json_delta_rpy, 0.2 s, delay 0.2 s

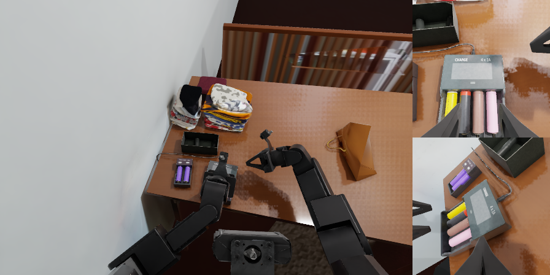R 521 -79 92, 9 86 -51, 73 -40 -56, 0. L 451 21 104, 70 -15 -69, -21 -98 0, 40. Camera 0 48 871, 63 4 -77, 5 -100 -1

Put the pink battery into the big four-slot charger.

{"right": {"position": {"x": -0.1, "y": -0.1, "z": -0.4}, "rotation": {"roll": -0.1, "pitch": 0.3, "yaw": 0.0}}, "left": {"position": {"x": 0.0, "y": -0.3, "z": -0.2}}}
